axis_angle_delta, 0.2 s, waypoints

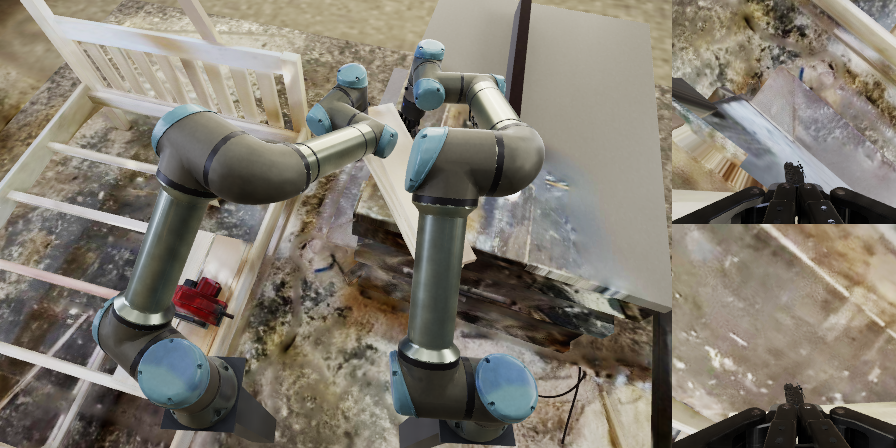R 772 -184 34, -9 8 -99, -93 -35 6, 0. L 700 -34 31, 4 -8 -100, 91 40 0, 0. Camera -153 -3 987, 53 2 -85, 4 -100 0

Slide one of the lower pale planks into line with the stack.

right position: 0.0 0.1 0.3; rotation: 0.05 -0.99 0.12 0.2
left position: 0.4 -0.6 0.0; rotation: -0.34 -0.21 -0.92 1.1; gripper: 0.0
